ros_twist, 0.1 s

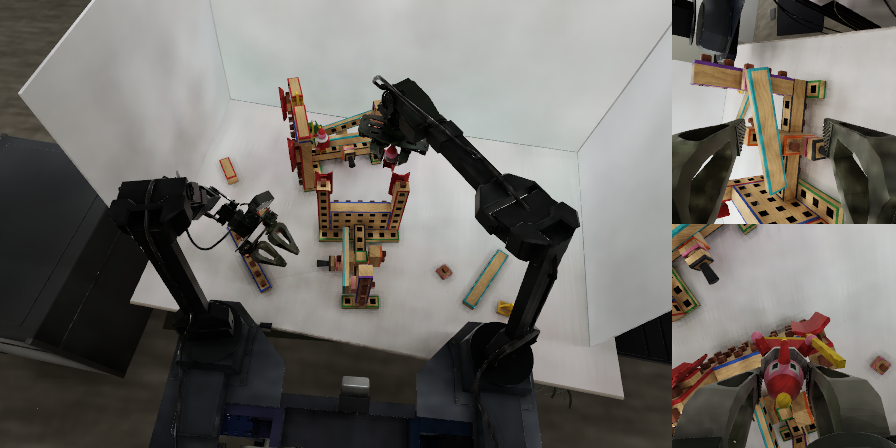R 397 -56 277, 13 -3 -99, -30 -95 -1, 33. L 188 162 165, -35 -81 -47, -12 54 -84, 57. Camera -197 31 996, 50 3 -87, 7 -100 1

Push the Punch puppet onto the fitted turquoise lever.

right_twist: {linear: {x: -0.011, y: 0.052, z: 0.003}, angular: {x: 0.00, y: 0.00, z: 0.00}}
right_gripper: {position: 0.000}
left_twist: {linear: {x: -0.003, y: -0.024, z: -0.006}, angular: {x: -0.15, y: 0.08, z: 0.07}}
left_gripper: {position: 0.057}
